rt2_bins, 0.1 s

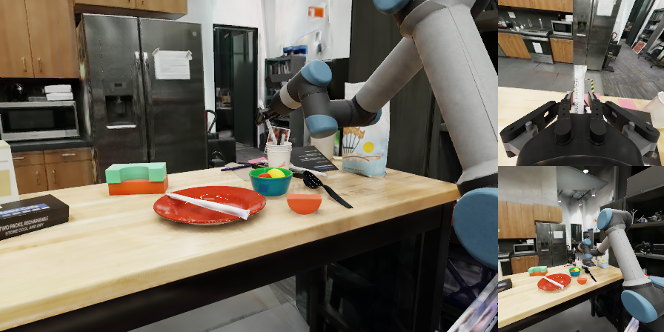R 785 -109 174, 85 -17 -49, -16 -99 5, 32. Camera -35 723 292, 71 -66 -23, -68 -73 -1

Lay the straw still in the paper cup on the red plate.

0 128 128 128 128 127 128 166
